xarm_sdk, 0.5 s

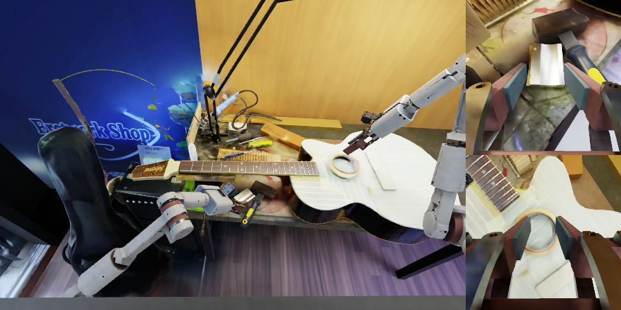R 585 -369 206, 22 26 -94, 76 -65 0, 33. L 506 -29 33, 44 -54 -72, -78 -63 0, 48. Base. Head 0 48. Camera 113 -1 696, 67 -1 -75, -1 -100 0
right.set_servo_cartesian([585.2, -368.5, 205.8, 180.0, -20.0, 49.5])
right.set_gripper_position(361)
left.set_servo_cartesian([506.4, -29.4, 33.2, -179.6, -44.3, -51.1])
left.set_gripper_position(519)
base.move(0.0, 0.0, 0.0)
head.move(0.0, 47.9)

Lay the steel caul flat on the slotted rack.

right.set_servo_cartesian([585.2, -368.4, 205.7, 179.9, -20.0, 49.7])
right.set_gripper_position(372)
left.set_servo_cartesian([494.8, -20.3, 59.5, -178.5, -43.5, -51.5])
left.set_gripper_position(51)
head.move(0.0, 47.8)
